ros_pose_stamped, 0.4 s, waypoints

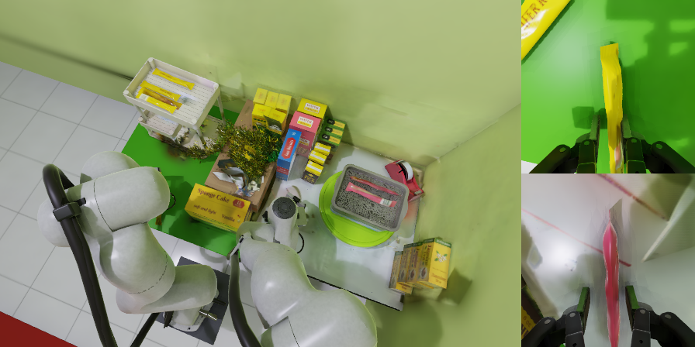R 309 27 14, 0 0 -100, -29 -96 0, 45. L 242 537 -12, 1 1 -100, 37 -93 0, 27. Camera 107 26 1134, 33 12 -93, 34 -94 0
right_pose: {position: {x: 0.3089, y: 0.0268, z: 0.0142}, orientation: {x: -0.989, y: 0.147, z: -0.001, w: 0.001}}
right_gripper: {position: 0.0454}
left_pose: {position: {x: 0.2418, y: 0.5370, z: -0.0121}, orientation: {x: -0.982, y: -0.190, z: -0.005, w: 0.002}}
left_gripper: {position: 0.0266}

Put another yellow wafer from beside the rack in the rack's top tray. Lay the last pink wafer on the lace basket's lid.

right_pose: {position: {x: 0.3081, y: 0.0258, z: 0.0142}, orientation: {x: -0.989, y: 0.147, z: -0.002, w: -0.003}}
right_gripper: {position: 0.0459}
left_pose: {position: {x: 0.2415, y: 0.5371, z: 0.0157}, orientation: {x: -0.982, y: -0.191, z: -0.001, w: 0.001}}
left_gripper: {position: 0.0261}
